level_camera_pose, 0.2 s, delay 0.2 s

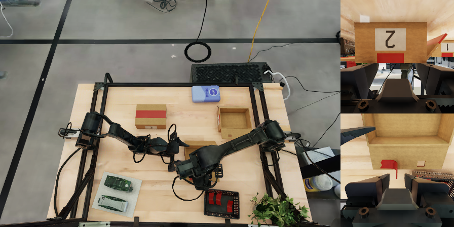R 105 935 126, 1 99 -14, 100 -1 -3, 23. L 60 985 232, 93 36 -4, 5 0 100, 68. Camera 1059, -2 91 41, 100 2 0
R526734282501599486600499497023 L515746308593536496505500600068

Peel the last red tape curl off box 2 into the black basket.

R527740281501599486600499499024
